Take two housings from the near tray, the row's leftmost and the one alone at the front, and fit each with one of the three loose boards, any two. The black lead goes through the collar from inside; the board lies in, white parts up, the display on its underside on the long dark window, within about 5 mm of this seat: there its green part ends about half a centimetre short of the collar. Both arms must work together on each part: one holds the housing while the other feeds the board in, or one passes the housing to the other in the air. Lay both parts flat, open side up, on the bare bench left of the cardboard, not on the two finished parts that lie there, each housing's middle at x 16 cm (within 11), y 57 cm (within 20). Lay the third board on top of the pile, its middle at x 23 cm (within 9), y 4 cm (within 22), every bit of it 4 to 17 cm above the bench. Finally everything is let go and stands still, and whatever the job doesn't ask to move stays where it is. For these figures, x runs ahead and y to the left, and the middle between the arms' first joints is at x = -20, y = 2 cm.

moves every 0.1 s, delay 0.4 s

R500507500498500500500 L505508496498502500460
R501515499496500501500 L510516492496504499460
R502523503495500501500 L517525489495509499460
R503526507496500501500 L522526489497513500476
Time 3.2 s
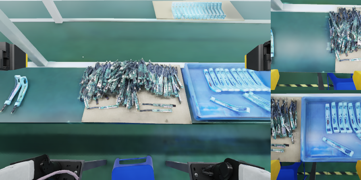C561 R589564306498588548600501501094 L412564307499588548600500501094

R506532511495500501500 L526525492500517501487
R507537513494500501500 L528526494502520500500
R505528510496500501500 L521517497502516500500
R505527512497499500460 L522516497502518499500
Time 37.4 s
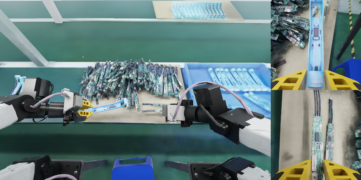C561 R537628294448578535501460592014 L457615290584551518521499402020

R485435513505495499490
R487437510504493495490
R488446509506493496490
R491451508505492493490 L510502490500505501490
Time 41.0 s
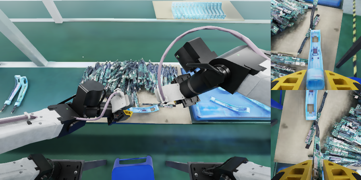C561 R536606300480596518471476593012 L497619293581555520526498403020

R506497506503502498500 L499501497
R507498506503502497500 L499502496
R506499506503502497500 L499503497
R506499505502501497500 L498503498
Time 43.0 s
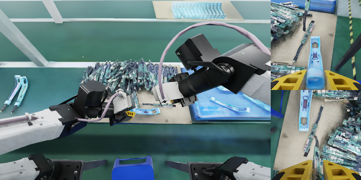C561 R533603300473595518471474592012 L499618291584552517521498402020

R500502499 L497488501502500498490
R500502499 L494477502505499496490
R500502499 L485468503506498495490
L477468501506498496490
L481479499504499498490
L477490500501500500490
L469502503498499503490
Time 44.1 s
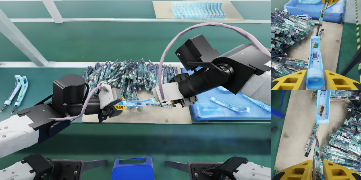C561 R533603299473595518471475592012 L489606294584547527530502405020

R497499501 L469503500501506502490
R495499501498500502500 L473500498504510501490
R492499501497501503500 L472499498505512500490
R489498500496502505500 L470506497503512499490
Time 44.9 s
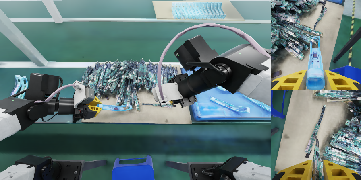C561 R533604299473595516472477593012 L465613292581555519531488406020

R483490501495504509500 L493512496507512495490
R482490500494504510500 L492515500509510497490
R482490500494504510500 L491517503508507499490
R482489499494504511500 L490521503505505501490
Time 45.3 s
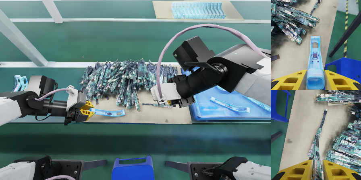C561 R531605298470595512476481595012 L457618289583554511522486404020

R482489499494504511500 L489523501503504502490
R482489499494505511500 L488526500502504503490
R482490500494505511500 L489528499502504504490
R482490501495505511500 L489529499502504504490
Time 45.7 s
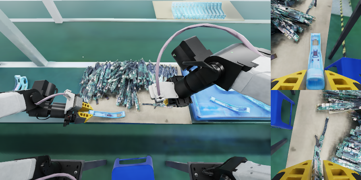C561 R528605297465593507480485597012 L455622289587549509516489402020

R482491501495504511500 L490528498502504505490
R483492500494504511500 L491527496502504505490
R483493498493504511500 L493524496503505505490
R483494497493504511500 L494523496502505505490
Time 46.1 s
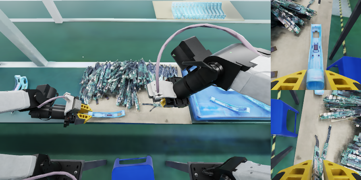C561 R524604295458591503485490598012 L453628290588547509515490402020

R483495497493504511500 L495520497502504505490
R484497496493504510500 L496516499503503506490
R485496496494504509500 L495505503505503506490
R486496496494503509500 L495496507506502507490
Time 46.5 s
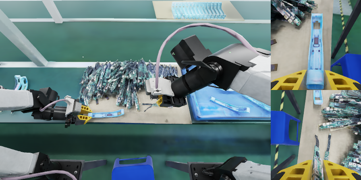C561 R520602295450586501490494599012 L451633290588547509513494401020

R487494497495503508500 L499484503507503507490
R489493498497502507500 L503473498508503506490
R491494499498501505500 L509469494503501502490
R493495498498500504500 L514472493499500499490
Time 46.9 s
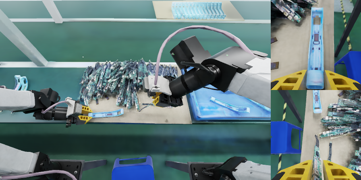C561 R517602295442581499496498600012 L450634291587548510512500401020

R494495498499500503500 L513483492495499498490
R495495499500500503500 L512486492493497497490
R495496499 L512486493493497497490
R495496499 L511488494494497497490
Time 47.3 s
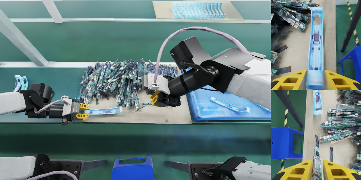C561 R515601295439579499498500600012 L450626292584552515511511401020

R496496498 L510489496494497497490
R497497498 L510491496493497497490
R498497499 L509491497495498498490
R499498499 L509491497495498498490
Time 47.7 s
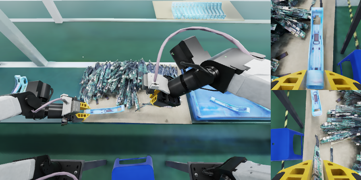C561 R515601295438579499499501600012 L453621291584552517514508401020

R499498499 L509492497495498498490
L508494497496499498490
L507495497495498498490
L507495498494498498490
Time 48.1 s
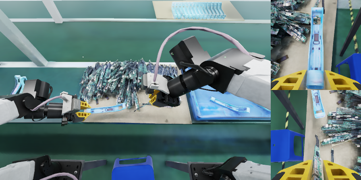C561 R514601295437578498499501600012 L454618291583552518518505402020

L506496498494499499490
L505498497496500499490
L504498498
L504497498
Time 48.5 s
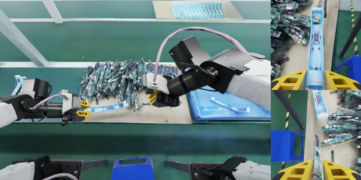C561 R514600294437578498498501600012 L455616291583552519521503402020

L505498498
L505498498
L503498499
L502498500
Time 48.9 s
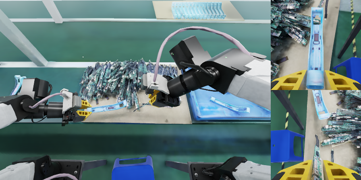C561 R514600294437578498498501600012 L456616291583552520523500403020

L501498500
L501498500
L501498500
L501498501
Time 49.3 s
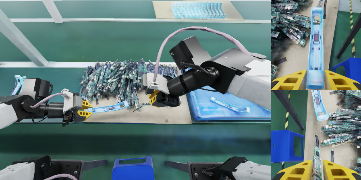C561 R514600294437578498498501600012 L457616290583552518522499402020

L501498501
L500498501
L500498501
L500498502
L500498502
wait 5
R506508498498500499500
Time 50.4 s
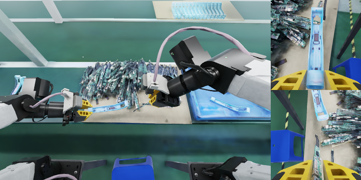C561 R514600294437578498498501600012 L457616290583552518522500402020

R511515495496501499500
R514521495497500500500
R514522496499499503500
R512522497501497506500
R511522496501495508500
R509520496502493509500
R508519496503492510500
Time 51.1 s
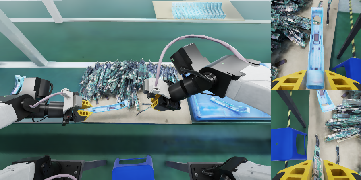C561 R516606292438579496500504600012 L457615290584552518522500402020

R507521496505492509500
R507523495505492507500
R510525493505493504500
R513525496505495503500
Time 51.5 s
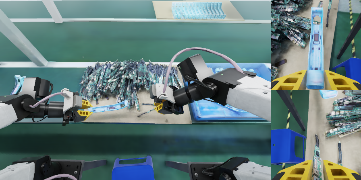C561 R521612292431572498498501600012 L457615290584552518522500402020

R517525496505496502500
R519526496505497500500
R518527495505497499500
R516527495505497499500
